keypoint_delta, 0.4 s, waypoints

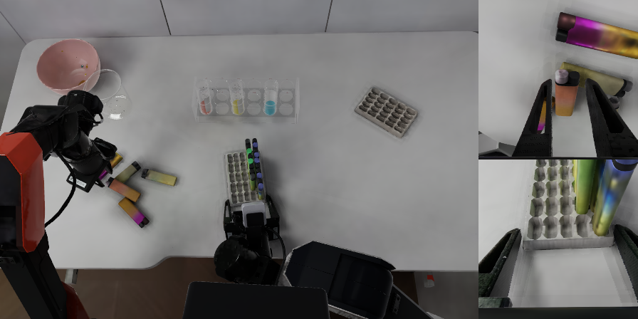R -18 854 270, -11 36 93, 99 2 11, 78. L -323 827 322, 2 100 -1, 45 0 89, 25. Camera 868, -4 92 40, 100 4 0

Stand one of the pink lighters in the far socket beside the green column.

R500500500512501501489498498 L503517497498499497501500505
